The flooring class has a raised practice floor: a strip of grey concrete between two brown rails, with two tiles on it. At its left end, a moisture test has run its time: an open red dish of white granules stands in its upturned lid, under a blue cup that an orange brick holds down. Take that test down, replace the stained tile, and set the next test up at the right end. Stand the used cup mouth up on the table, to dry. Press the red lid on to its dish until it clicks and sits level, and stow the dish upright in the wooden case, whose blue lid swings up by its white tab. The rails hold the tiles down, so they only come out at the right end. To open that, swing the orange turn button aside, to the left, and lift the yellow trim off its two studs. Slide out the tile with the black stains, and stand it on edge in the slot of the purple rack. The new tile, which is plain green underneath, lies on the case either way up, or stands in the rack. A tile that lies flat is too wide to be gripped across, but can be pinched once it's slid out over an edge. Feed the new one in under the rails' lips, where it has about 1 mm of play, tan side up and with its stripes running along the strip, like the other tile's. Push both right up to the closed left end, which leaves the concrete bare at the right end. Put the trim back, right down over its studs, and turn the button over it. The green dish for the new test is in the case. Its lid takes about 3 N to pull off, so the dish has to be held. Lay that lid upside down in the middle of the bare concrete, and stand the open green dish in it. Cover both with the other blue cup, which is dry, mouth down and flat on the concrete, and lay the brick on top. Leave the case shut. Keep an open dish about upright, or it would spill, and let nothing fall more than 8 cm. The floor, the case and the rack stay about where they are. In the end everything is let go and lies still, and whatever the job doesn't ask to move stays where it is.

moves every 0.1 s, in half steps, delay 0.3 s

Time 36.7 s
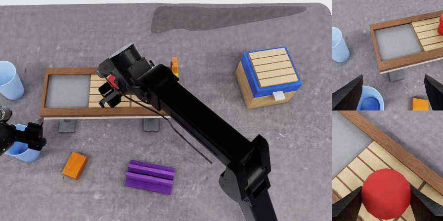C564 R474697365457578544572501569056 L429675330517564575598500478071

R502520500
R504518496
R504512498
R504510498
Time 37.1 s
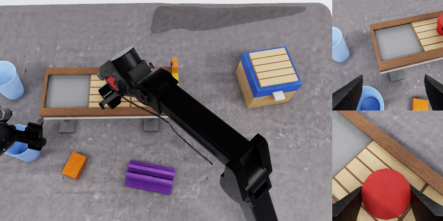C564 R474699365455577546572501569056 L429675330517564575598500478071

R504510498
R504510498
R502510498
R502510498
R502510498
R502508498
R504488496
R506470496
R543460483500508500490
R576450473504516502490
R606444466508526504490
